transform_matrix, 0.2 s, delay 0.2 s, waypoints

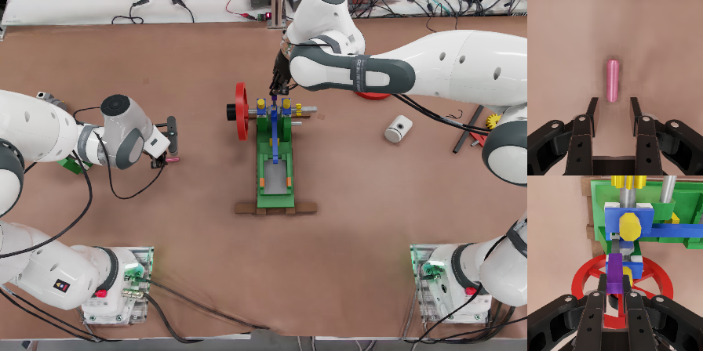R 508 17 230, 0 33 -94, -100 -2 -1, 16. L 372 400 39, 1 0 -100, -99 -14 -1, 34. Camera -47 30 1042, 33 2 -94, -1 -100 -3
right matrix: 0.022 -1.000 0.001 0.508 -0.944 -0.020 0.329 0.017 -0.329 -0.008 -0.944 0.230; gripper: 0.016
left matrix: 0.139 -0.990 0.007 0.372 -0.990 -0.139 0.000 0.400 0.001 -0.006 -1.000 0.039; gripper: 0.034

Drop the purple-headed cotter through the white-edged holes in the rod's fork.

right matrix: 0.021 -1.000 -0.004 0.508 -0.944 -0.022 0.330 0.017 -0.330 -0.003 -0.944 0.230; gripper: 0.000
left matrix: 0.138 -0.990 0.002 0.374 -0.990 -0.138 -0.003 0.397 0.003 -0.002 -1.000 0.037
